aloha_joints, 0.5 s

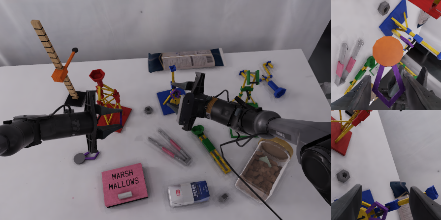R joints 26 115 -63 -46 -37 -18, 458 -13 135, 64 70 -32, 64 -26 72, 51. L joints 0 104 -54 -85 54 -2, 391 146 131, 42 -76 -50, 70 -8 71, 34. Camera 3 5 707, 58 1 -82, -4 -100 -4
[0.008, 1.822, -0.947, -1.482, 0.945, -0.034, 0.33, 0.462, 2.011, -1.101, -0.801, -0.644, -0.315, 0.49]

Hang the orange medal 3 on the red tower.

[0.006, 1.829, -0.950, -1.487, 0.975, -0.039, 0.28, 0.559, 2.213, -1.256, -1.020, -0.917, -0.198, 0.49]
